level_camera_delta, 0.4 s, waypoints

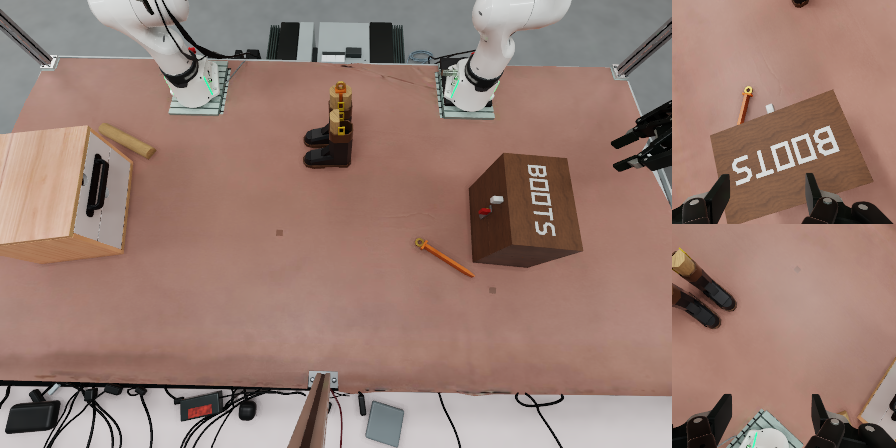R -332 406 598, 5 98 -17, -75 -8 -66, 70. L 575 522 326, -40 92 -3, 39 20 90, 65. Camera 936, 0 95 32, 100 0 0

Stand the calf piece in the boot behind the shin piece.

R412511520506561486501 L500500500500500500499
